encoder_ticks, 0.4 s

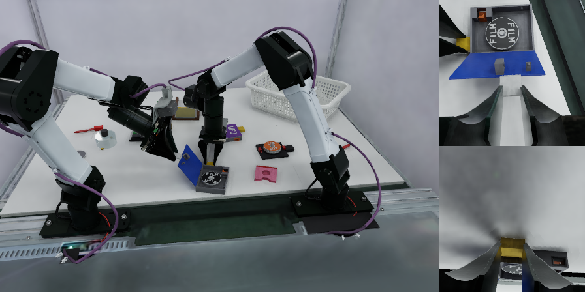R joints 46 122 88 -59 -8 59, 213 -12 12, -16 5 -99, -24 -97 -1, 24. L joints -27 71 38 -36 58 67, 145 92 99, -23 -84 -49, -96 26 0, 22. Camera -575 52 607, 82 -9 -56, -11 -99 0
2571,3440,3045,1374,1957,2724,24,1738,2854,2478,1641,2708,2812,22

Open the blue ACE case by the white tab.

2574,3444,3051,1369,1955,2734,1,1735,2850,2476,1643,2701,2802,16
